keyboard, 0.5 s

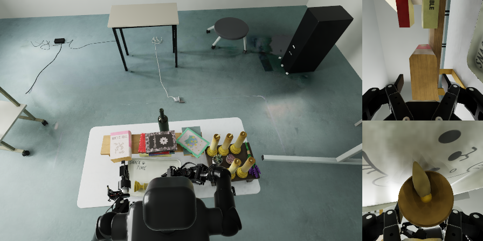R -157 1354 336, -81 57 -11, 1 -17 -98, 55. L -356 1234 450, -14 0 99, 0 100 0, 76. Camera 1383, 0 85 53, 100 0 0

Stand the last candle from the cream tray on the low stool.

R> s1 x55
